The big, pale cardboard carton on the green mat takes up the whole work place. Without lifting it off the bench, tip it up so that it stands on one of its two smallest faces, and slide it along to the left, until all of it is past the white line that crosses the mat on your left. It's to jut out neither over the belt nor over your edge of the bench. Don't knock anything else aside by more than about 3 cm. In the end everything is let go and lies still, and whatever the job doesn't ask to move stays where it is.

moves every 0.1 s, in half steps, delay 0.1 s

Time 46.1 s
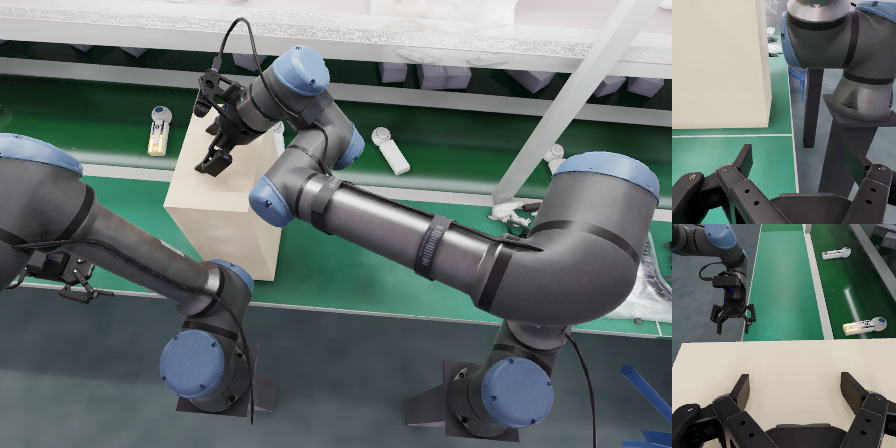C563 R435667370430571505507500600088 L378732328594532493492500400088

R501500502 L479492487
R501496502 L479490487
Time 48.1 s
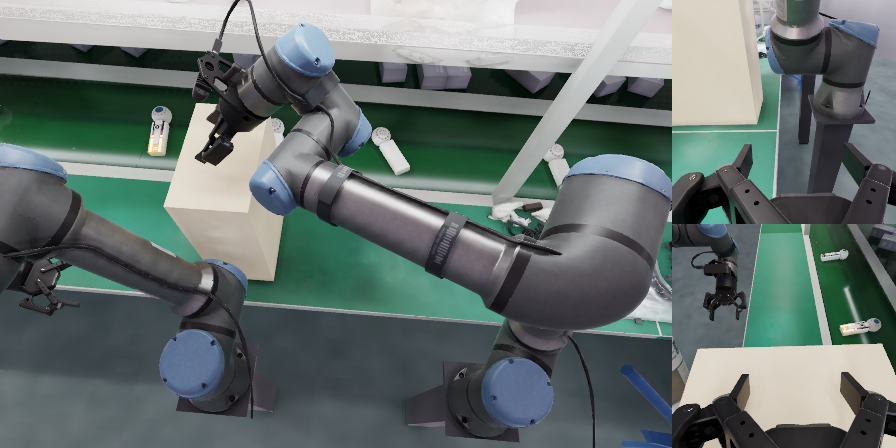C563 R438658370431572505508500600088 L366724319594534493492500400088

hold
hold
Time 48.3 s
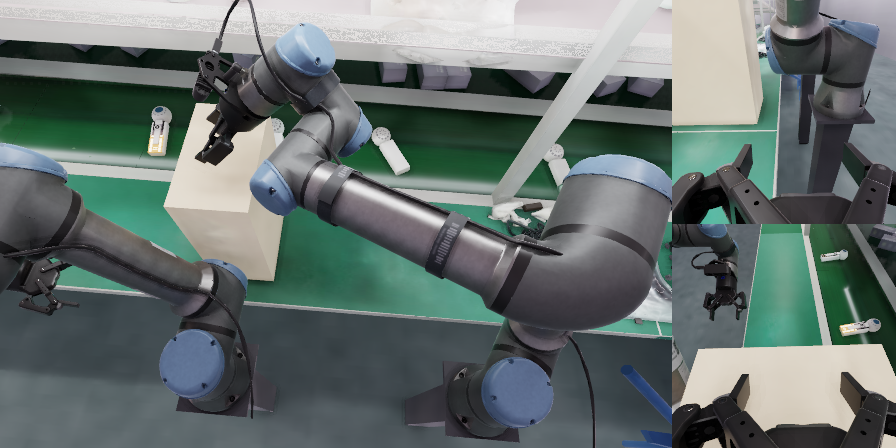C563 R438658370431572505507500600088 L366724319594534493492500400088

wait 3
R517498502
R558498504499500507500
R613500505499502514500
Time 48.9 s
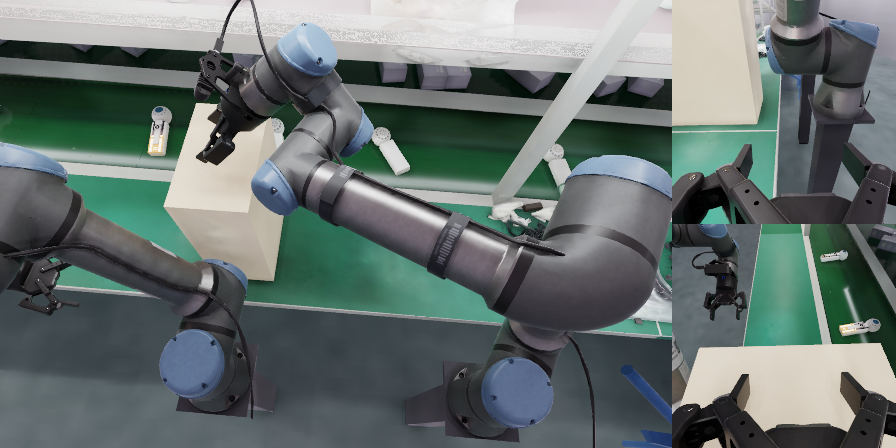C563 R444658370429570505508500600088 L366724319594534493492500400088

R653504498500502521500
R666506488501500522500
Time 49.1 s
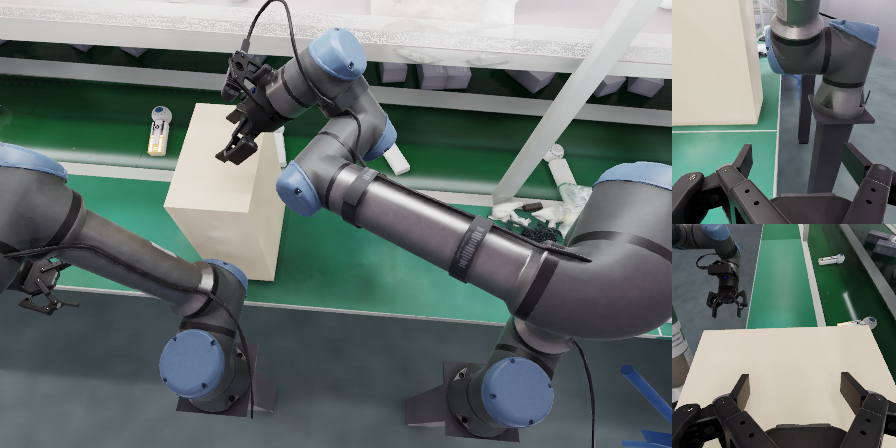C563 R454658370426567506508501600088 L366724319594534493492500400088

R647508479502500520500
R602508481503500514500
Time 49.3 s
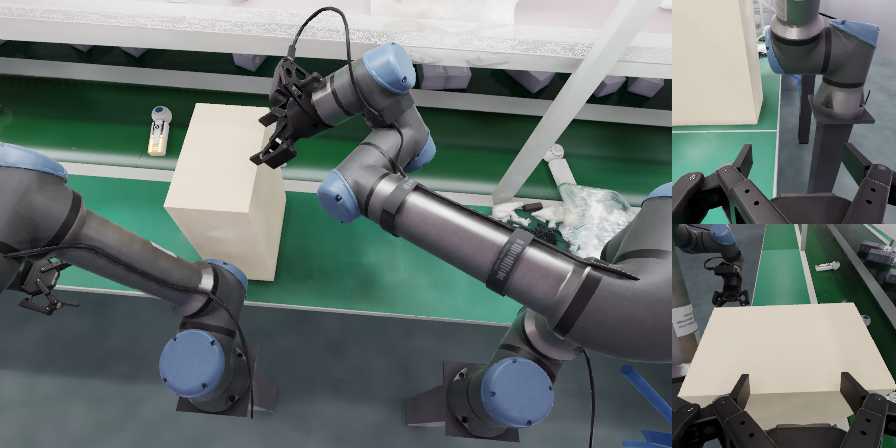C563 R469659368421561506508501600088 L366724319594534493492500400088

R547504489501500506500
R512502498
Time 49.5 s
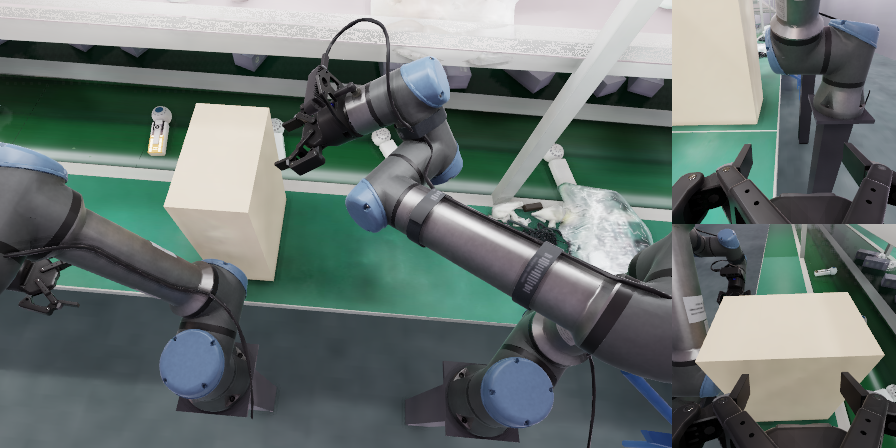C563 R475659367419559507508500600088 L366724319594534493492500400088

hold
hold
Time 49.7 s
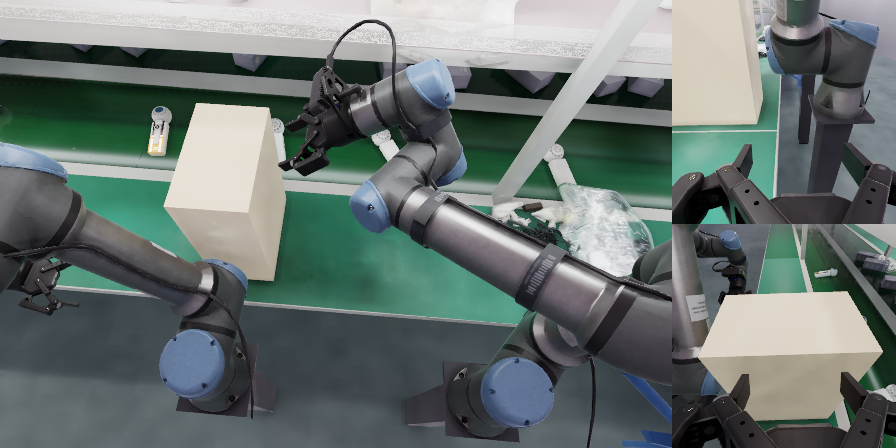C563 R475659367419559506508500600088 L366724319594534493492500400088

hold
R493514504
R482552513491500500500
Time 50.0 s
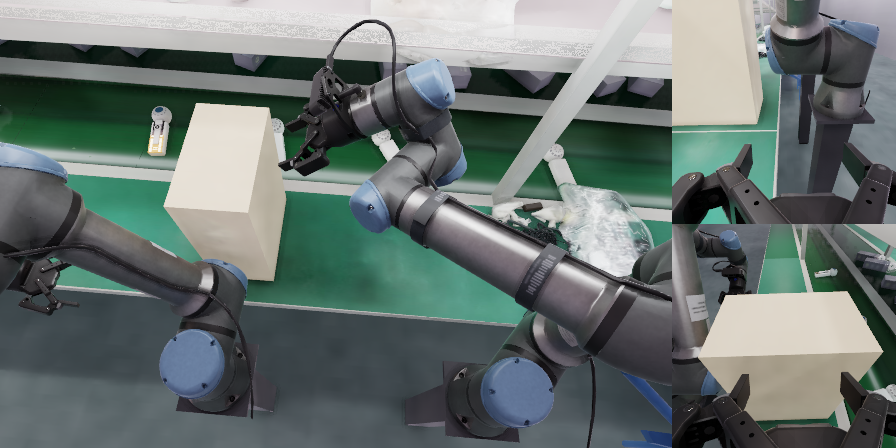C563 R475659367419559506508500600088 L366724319594534493492500400088

R469608522482500501500
R463664528471500502500
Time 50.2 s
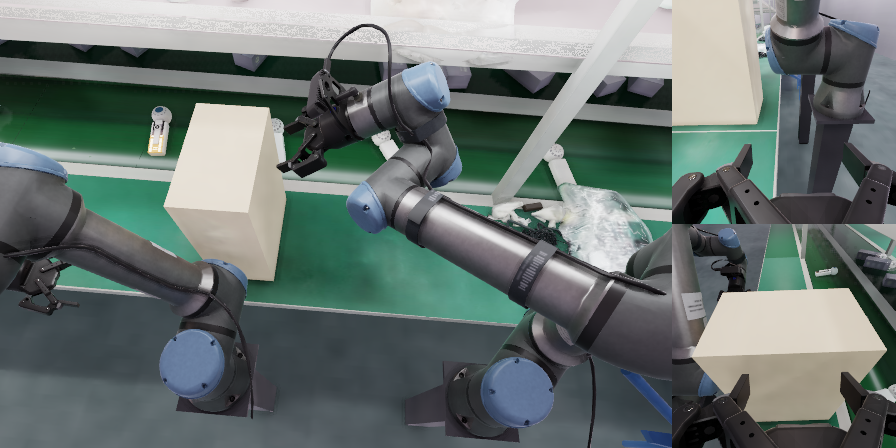C563 R472667369419559503508505600088 L366724319594534493492500400088

R468704525466500501500
R479730516462500501500
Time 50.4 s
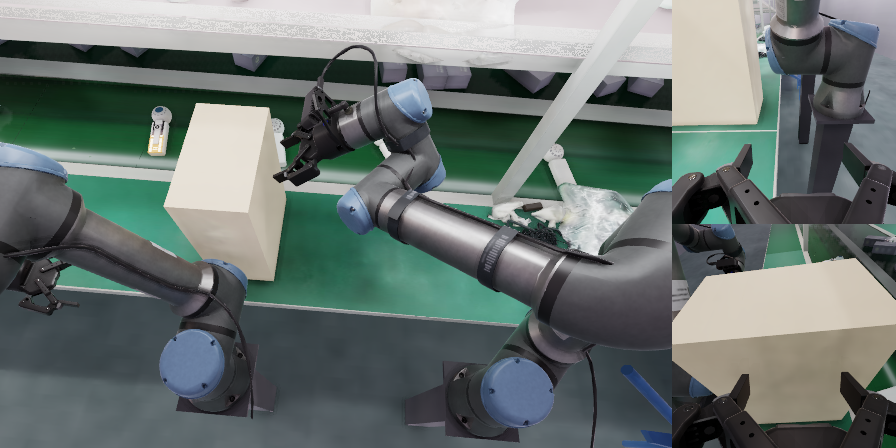C563 R469690372419558496507518598088 L366724319594534493492500400088

R497740502460500502500
R513736486460500502500
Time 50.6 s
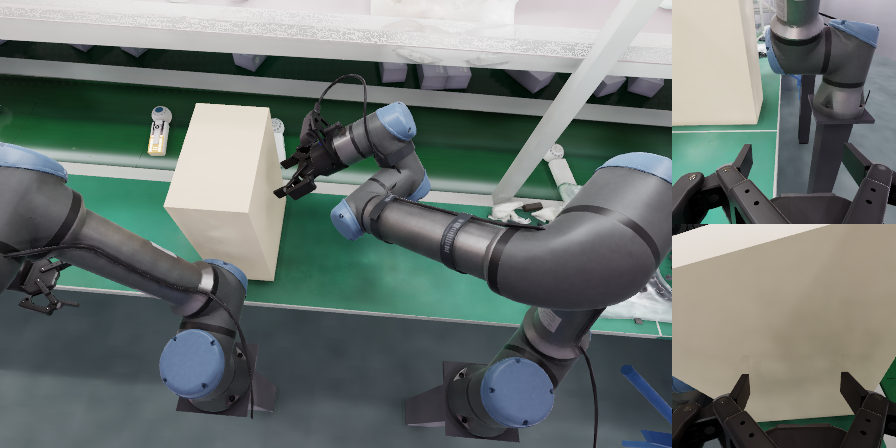C563 R468706372418557490507527596088 L366724319594534493492500400088

R528714473463500503500
R535680464467500503500
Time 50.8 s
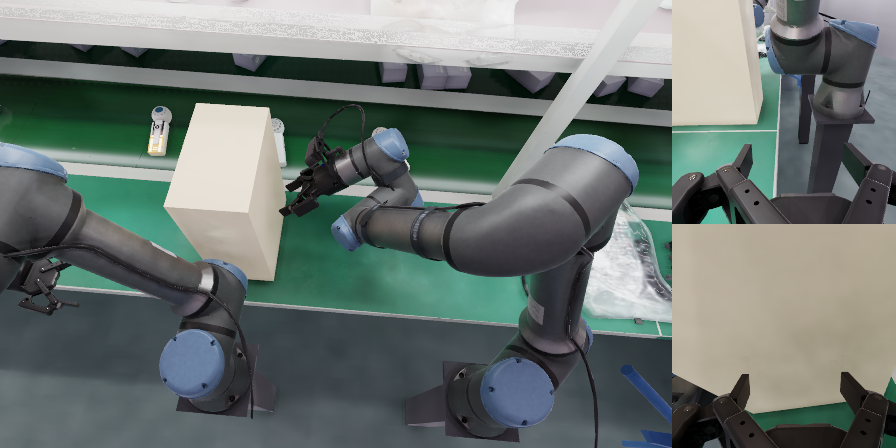C563 R471730369418554482507541591088 L366724319594534493492500400088

R535636464473502501500
R525586474482500501500
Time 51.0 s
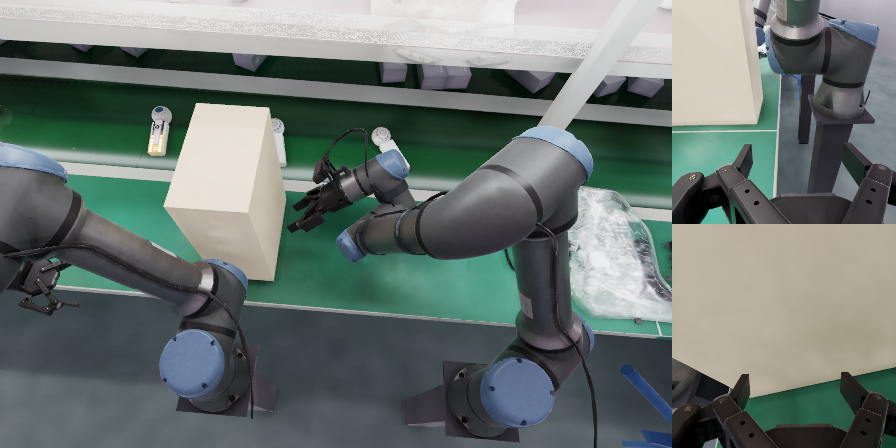C563 R473740367417552479507547588088 L366724319594534493492500400088

R512538489491500500500
R503512498
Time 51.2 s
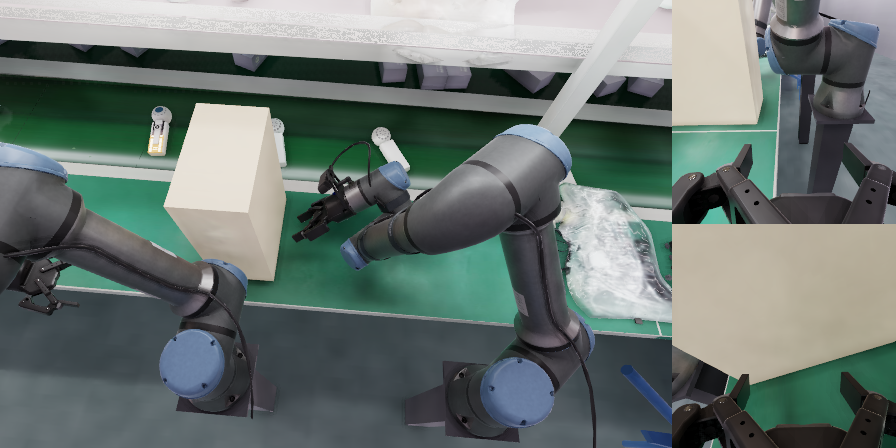C563 R475745365417551477506550586088 L366724319594534493492500400088

hold
hold
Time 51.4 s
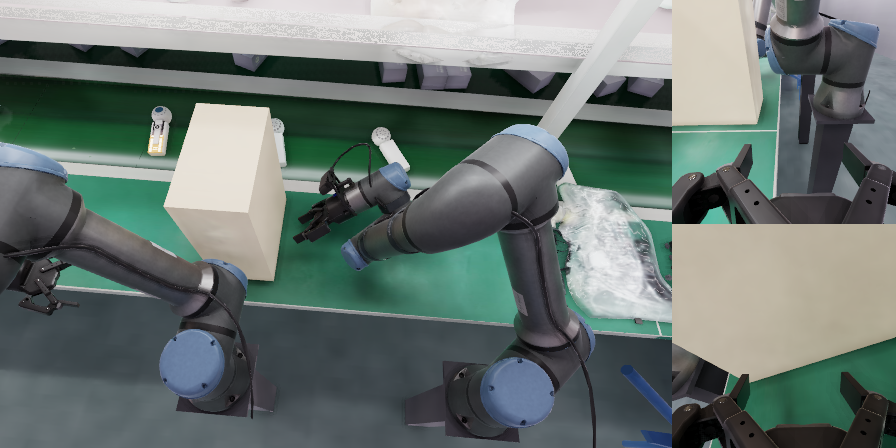C563 R475745365417551477506550586088 L366724319594534493492500400088

hold
R487500501
R476500502
R467500503
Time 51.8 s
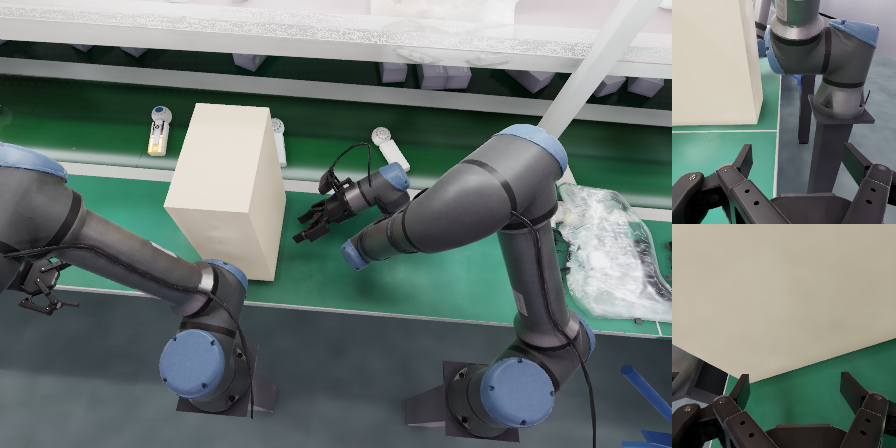C563 R473745365417551477507550586088 L366724319594534493492500400088

R467502503
R467502503
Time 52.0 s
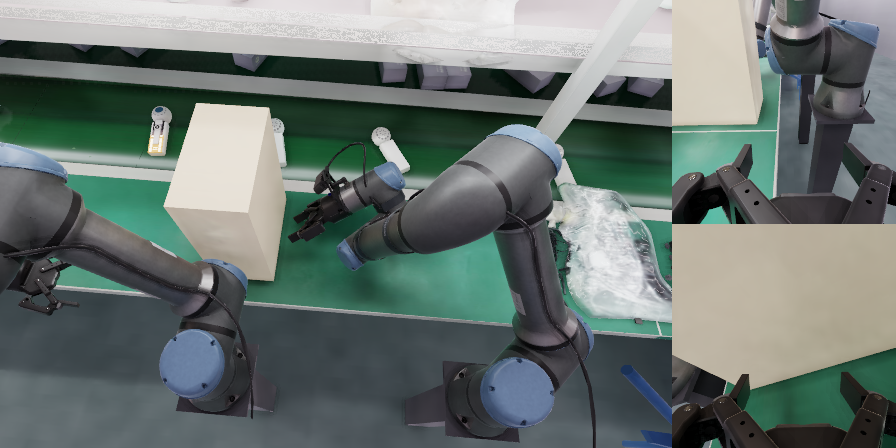C563 R470745366417551477507550586088 L366724319594534493492500400088

R467502503
R467500503
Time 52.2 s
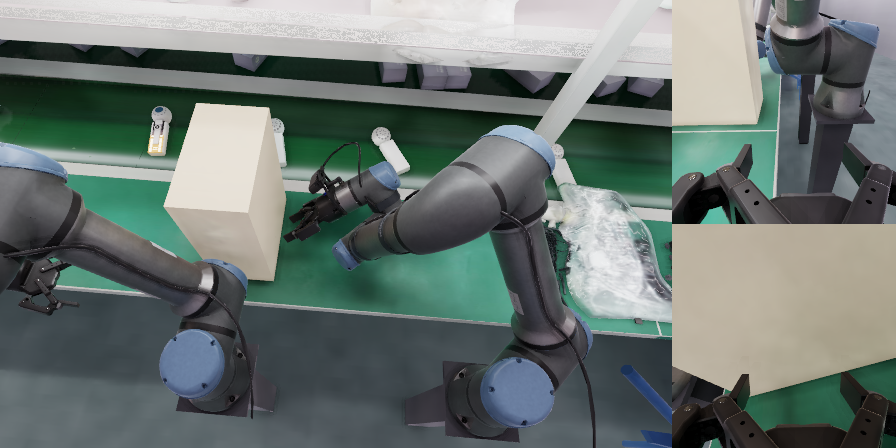C563 R467745366417551477507550586088 L366724319594534493492500400088

R467500503
R475498500
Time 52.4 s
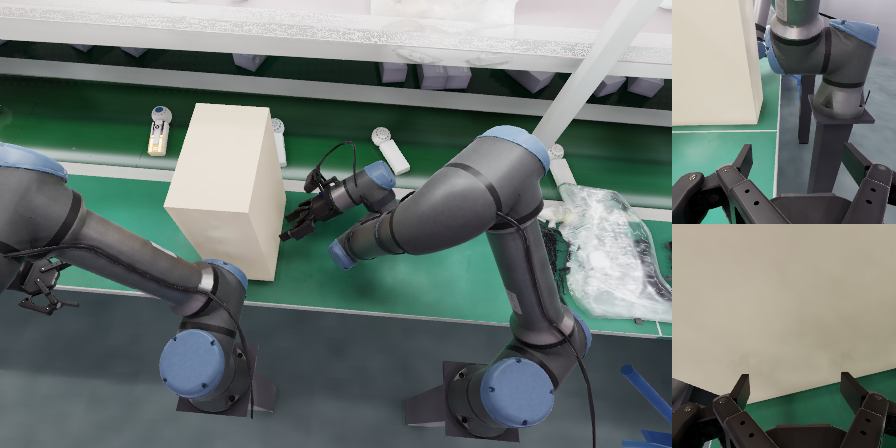C563 R464745366417551477507550586088 L366724319594534493492500400088

R481498499
R486496499
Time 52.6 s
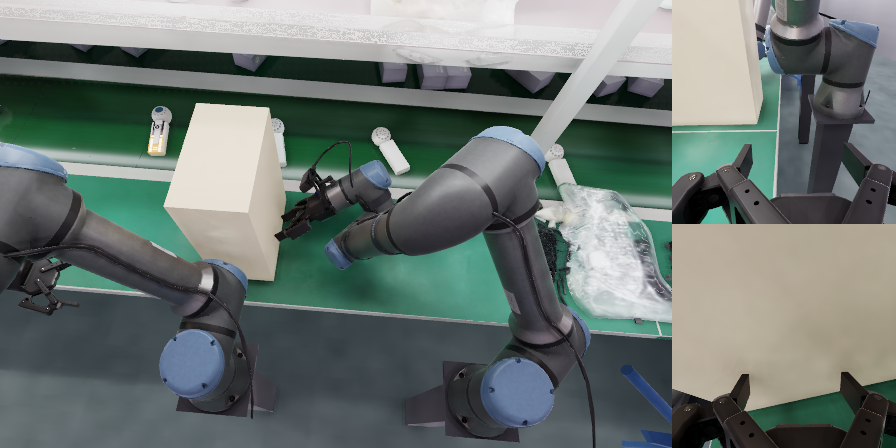C563 R463745366417551477507550586088 L366724319594534493492500400088

R487492501
R487490501
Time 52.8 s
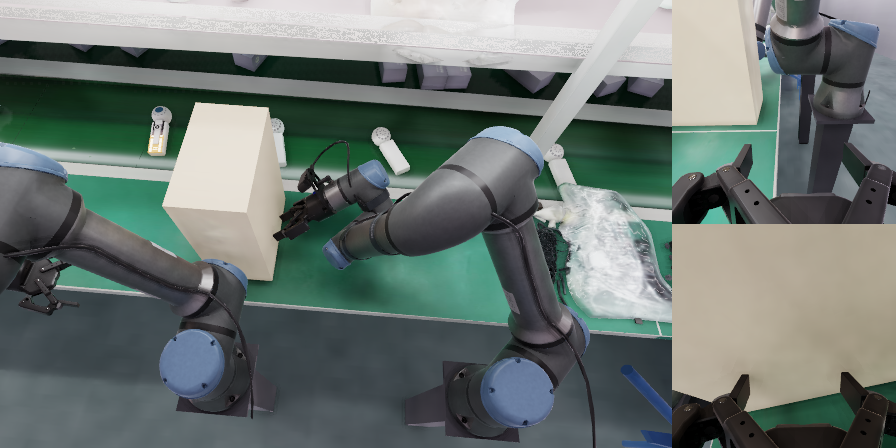C563 R462744366417551477507550586088 L366724319594534493492500400088

R484486500
R478480501
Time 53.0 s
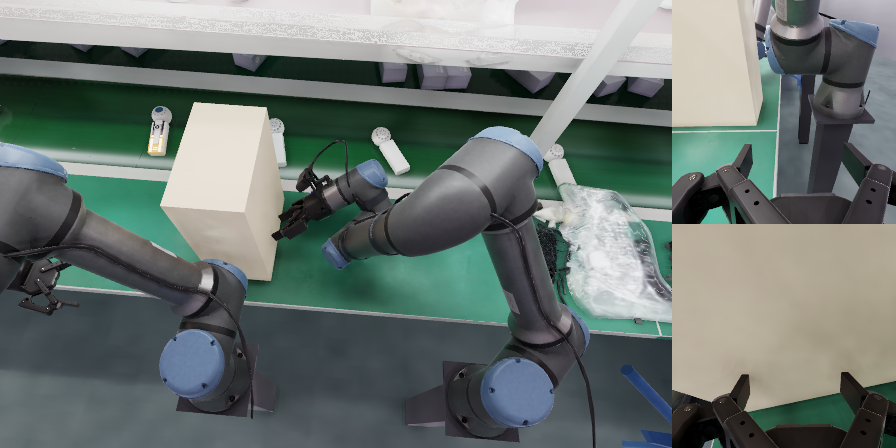C563 R461744366417551477507551586088 L366724319594534493492500400088

R477476499
R473480501
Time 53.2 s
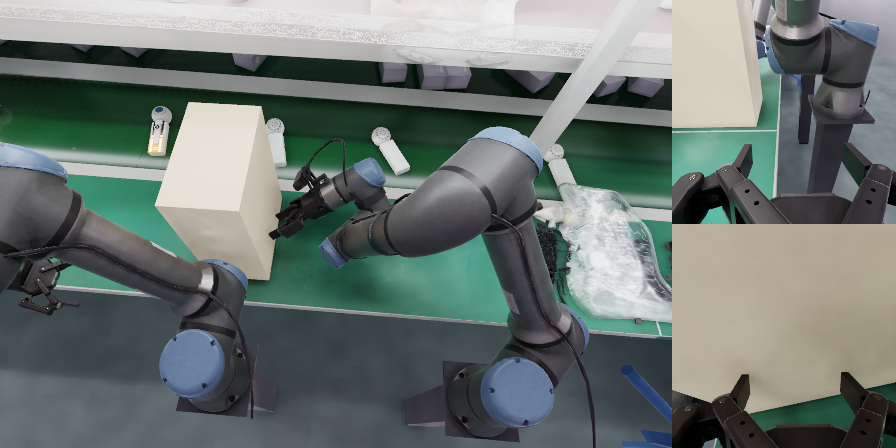C563 R459742366417551477507551586088 L366724319594534493492500400088

R469484502
R465488504
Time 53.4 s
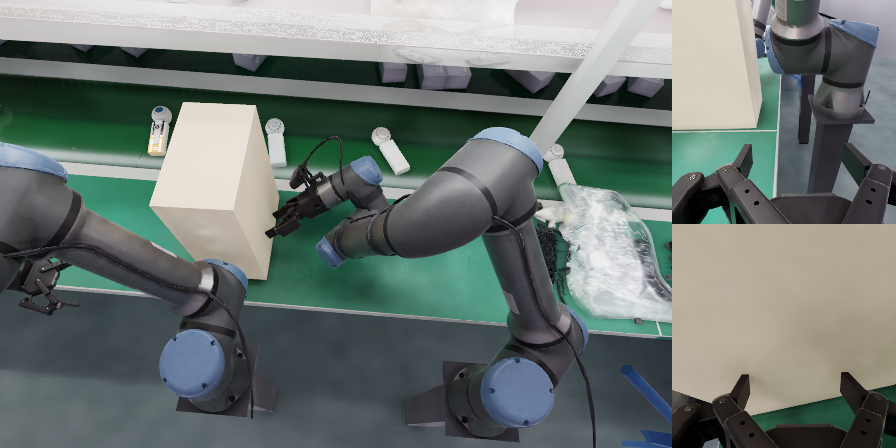C563 R456740367417551477507550586088 L366724319594534493492500400088

R466492501
R466494501
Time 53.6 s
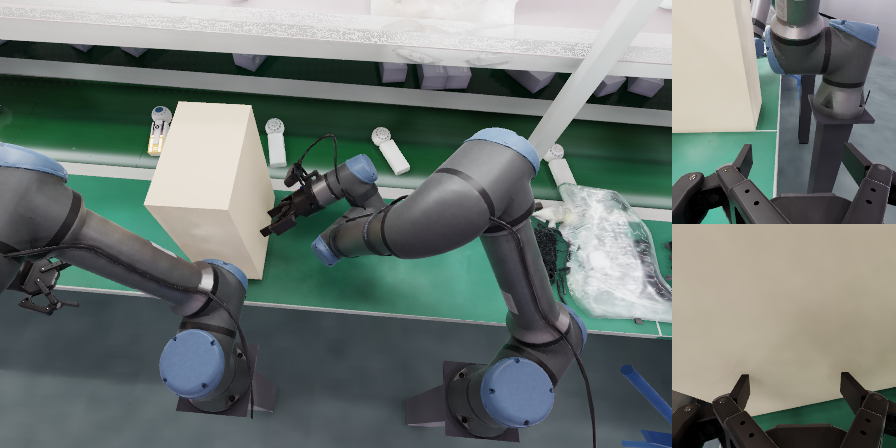C563 R453740367417551477507550586088 L366724319594534493492500400088

R466494501
R470494501
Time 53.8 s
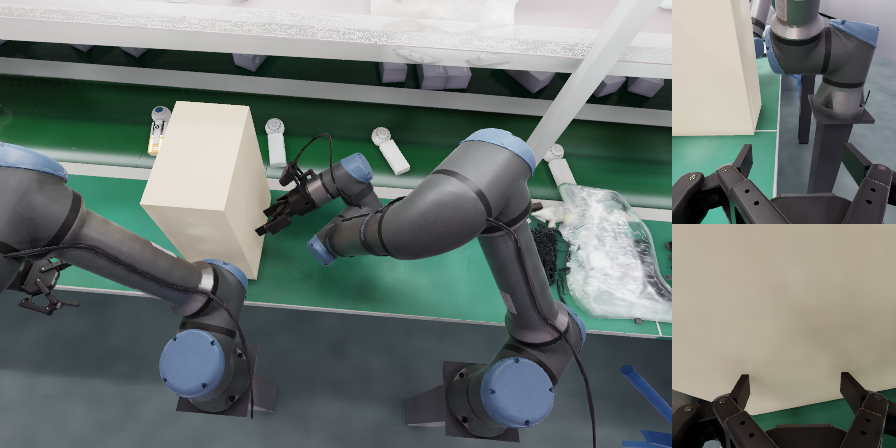C563 R450739367417551477507550586088 L366724319594534493492500400088

R472494500
R470494501
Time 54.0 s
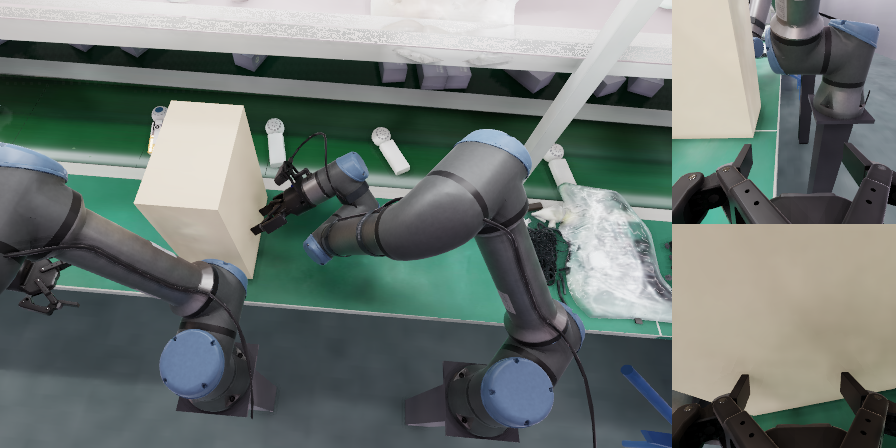C563 R448738367417551477507550586088 L366724319594534493492500400088

R466494501
R466496501
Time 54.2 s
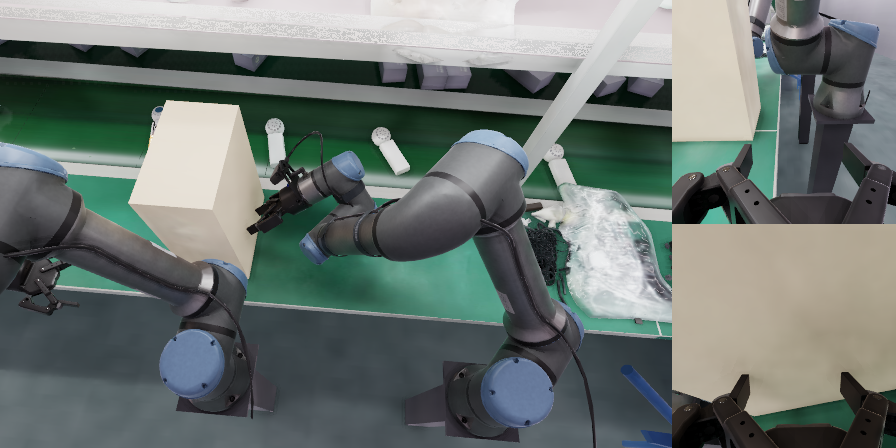C563 R445738368417551477507550586088 L366724319594534493492500400088

R466496501
R466494501
